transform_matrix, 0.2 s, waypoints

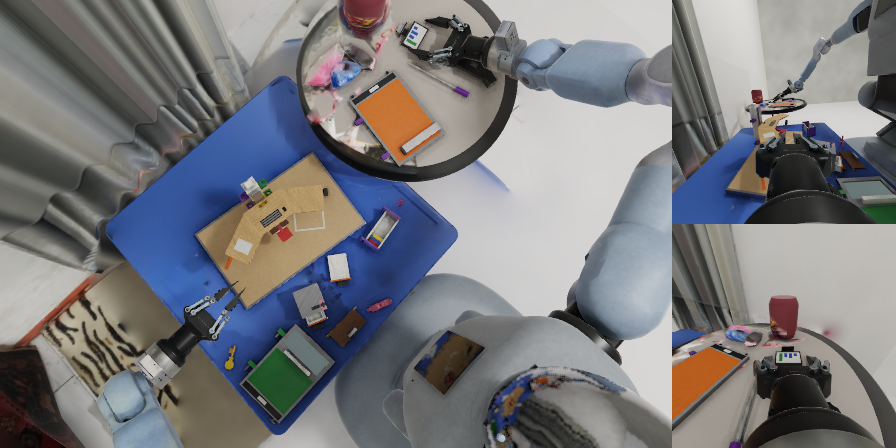R 551 -535 152, 88 21 -43, 24 -97 0, 81. L 441 161 180, 0 -98 -21, -100 2 -8, 20. Camera 267 52 1304, 10 -11 -99, -73 -69 0
right matrix: 0.419 0.239 0.876 0.551 0.107 -0.971 0.214 -0.535 0.902 0.004 -0.432 0.152; gripper: 0.081
left matrix: -0.081 -0.997 -0.004 0.441 -0.208 0.021 -0.978 0.161 0.975 -0.078 -0.209 0.180; gripper: 0.020

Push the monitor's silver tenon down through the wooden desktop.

right matrix: 0.422 0.242 0.874 0.556 0.103 -0.970 0.219 -0.530 0.901 -0.002 -0.434 0.147; gripper: 0.082
left matrix: -0.082 -0.997 -0.004 0.440 -0.209 0.021 -0.978 0.161 0.975 -0.079 -0.210 0.180; gripper: 0.019
